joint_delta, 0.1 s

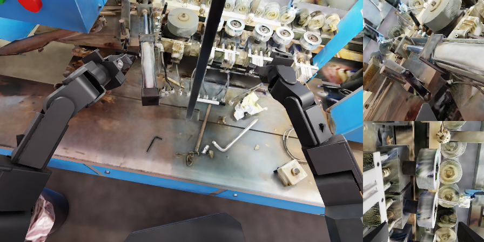R joints -49 37 30 -76 34 29 33, 676 -371 272, 95 -24 -21, 20 -6 98, 57. L joints 68 -35 -57 76 21 -21 -19, 665 148 330, 82 -51 -25, -51 -46 -73, 0. Camera 230 88 766, 42 -16 -89, -18 -98 9

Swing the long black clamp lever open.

R500500500500500500500501 L510511495470495492508500
